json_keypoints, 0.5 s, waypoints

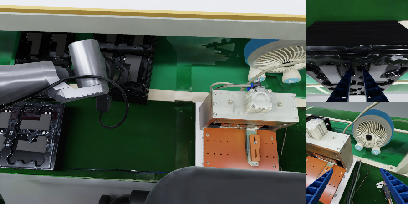R 243 -412 265, 77 31 -57, 36 -93 -1, 101. L 456 181 121, 34 -4 -94, 8 100 -1, 23. Camera 143 38 882, 28 2 -96, 5 -100 0
{"right": {"points": [151.1, -448.4, 332.8, 220.9, -355.4, 265.5, 265.0, -468.1, 264.1]}, "left": {"points": [414.5, 186.2, 233.8, 457.3, 202.4, 120.8, 453.8, 159.8, 121.5]}}

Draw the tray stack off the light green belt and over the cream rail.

{"left": {"points": [414.4, 188.1, 231.8, 456.2, 193.1, 119.0, 454.6, 173.2, 119.3]}}
